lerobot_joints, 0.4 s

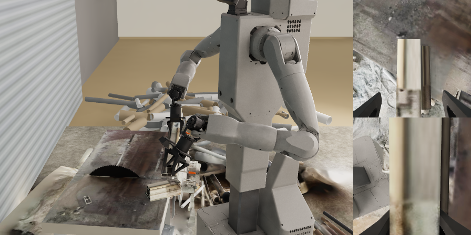R joints -17 -64 57 126 -31 -55 17, 339 -151 81, 13 35 -93, 92 -39 -2, 42. L joints -3 37 -15 -116 78 52 -56, 521 270 120, 57 4 -82, 7 -100 0, 70. Camera 1018 1694 892, -33 -88 -34, -94 35 0
{"right_j1.pos": -17.3, "right_j2.pos": -63.6, "right_j3.pos": 57.4, "right_j4.pos": 125.9, "right_j5.pos": -30.8, "right_j6.pos": -55.1, "right_j7.pos": 17.1, "right_grip.pos": 46, "left_j1.pos": -3.3, "left_j2.pos": 36.6, "left_j3.pos": -14.8, "left_j4.pos": -116.4, "left_j5.pos": 78.2, "left_j6.pos": 51.8, "left_j7.pos": -56.1, "left_grip.pos": 78}

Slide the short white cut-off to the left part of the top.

{"right_j1.pos": -16.0, "right_j2.pos": -63.0, "right_j3.pos": 54.1, "right_j4.pos": 126.8, "right_j5.pos": -29.5, "right_j6.pos": -55.1, "right_j7.pos": 19.0, "right_grip.pos": 0, "left_j1.pos": -3.3, "left_j2.pos": 36.6, "left_j3.pos": -14.8, "left_j4.pos": -116.4, "left_j5.pos": 78.2, "left_j6.pos": 51.8, "left_j7.pos": -56.1, "left_grip.pos": 78}
